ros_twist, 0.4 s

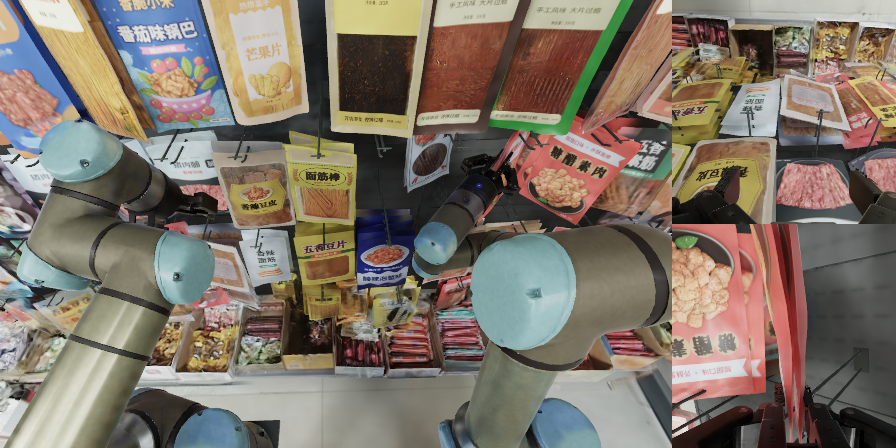R 519 -316 1211, 74 -66 11, 65 75 12, 15. L 373 375 1213, 49 2 -87, 0 100 2, 87. Camera -113 68 1718, 66 1 -75, -2 -100 -3

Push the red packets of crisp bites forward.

right_twist: {linear: {x: -0.087, y: 0.006, z: 0.002}, angular: {x: 0.00, y: 0.00, z: 0.00}}
right_gripper: {position: 0.014}
left_twist: {linear: {x: 0.000, y: 0.000, z: 0.000}, angular: {x: 0.00, y: 0.00, z: 0.00}}
left_gripper: {position: 0.088}
